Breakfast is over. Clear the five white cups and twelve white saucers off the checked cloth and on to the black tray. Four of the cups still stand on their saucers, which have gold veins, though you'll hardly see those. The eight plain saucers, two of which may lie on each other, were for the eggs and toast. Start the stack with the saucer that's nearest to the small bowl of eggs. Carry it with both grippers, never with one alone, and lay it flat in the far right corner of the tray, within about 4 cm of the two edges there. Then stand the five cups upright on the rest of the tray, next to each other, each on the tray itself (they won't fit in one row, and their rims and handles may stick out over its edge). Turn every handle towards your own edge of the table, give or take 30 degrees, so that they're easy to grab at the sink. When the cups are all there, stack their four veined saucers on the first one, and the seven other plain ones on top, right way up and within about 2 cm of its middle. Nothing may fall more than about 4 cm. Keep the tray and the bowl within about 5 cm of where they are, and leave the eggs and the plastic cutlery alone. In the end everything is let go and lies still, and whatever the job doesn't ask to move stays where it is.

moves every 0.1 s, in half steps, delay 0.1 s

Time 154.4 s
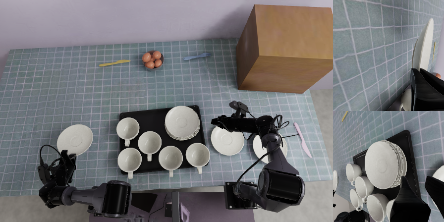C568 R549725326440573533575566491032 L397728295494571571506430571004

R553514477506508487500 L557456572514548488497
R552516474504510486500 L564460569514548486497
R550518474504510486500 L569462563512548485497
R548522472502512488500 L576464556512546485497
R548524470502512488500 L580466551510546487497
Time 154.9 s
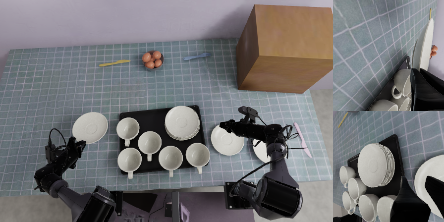C568 R557724323446574541578562491032 L409724308524567570522426563004

R546524468499514490500 L585466543512544487497
R546526468499514490500 L586466535510542487497
R544528467497516492500 L589466525510540487497
R543530465497516492500 L591466518509540489497
R541532465495516493500 L592466510509540489497
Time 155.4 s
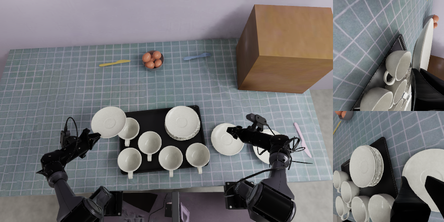C568 R565726317453575547579559485032 L425722314547563561534423554004

R539534465493518495500 L592468506510540487497
R537536466490518497500 L593468502510542487497
R537538466488518498500 L593470498510544487497
R535540466488518500500 L595468498509546489497
R531540466488518502500 L595468500509548489497
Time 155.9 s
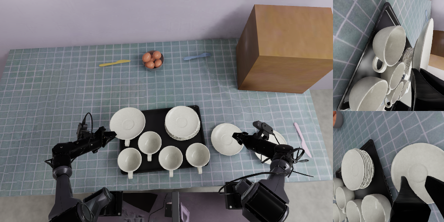C568 R571730312460576551577558474032 L443720314565560547543420542004

R527542465485520506500 L593470512509548489497
R525544465485520508500 L590472522509546489497
R522542467485518508500 L587474531511542491497
R518540466485516510500 L582478539511538493497
R516538468485516510500 L581482543511534493497
